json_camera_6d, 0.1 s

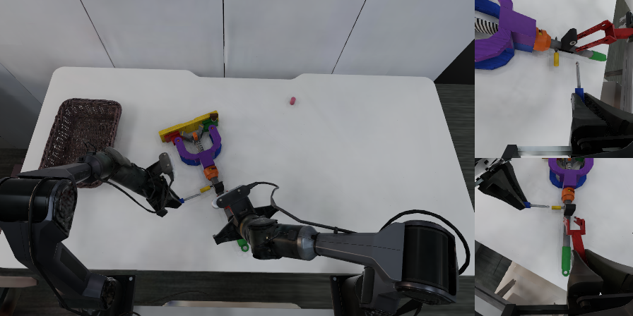R 4 153 787, -22 2 98, 88 -44 21, 15. L -171 120 847, 57 48 67, 37 58 -73, 13. Camera 903, 3 -41 -91
{"right": {"position": [0.004, 0.153, 0.787], "rotation": [-0.430, -0.900, -0.075, 0.876, -0.436, 0.206], "gripper": 0.015}, "left": {"position": [-0.171, 0.120, 0.847], "rotation": [0.736, -0.659, -0.152, 0.368, 0.580, -0.727], "gripper": 0.013}}

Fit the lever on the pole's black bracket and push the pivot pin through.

{"right": {"position": [0.006, 0.148, 0.791], "rotation": [-0.466, -0.882, -0.073, 0.855, -0.470, 0.220], "gripper": 0.000}, "left": {"position": [-0.171, 0.120, 0.847], "rotation": [0.737, -0.658, -0.153, 0.367, 0.580, -0.727], "gripper": 0.000}}
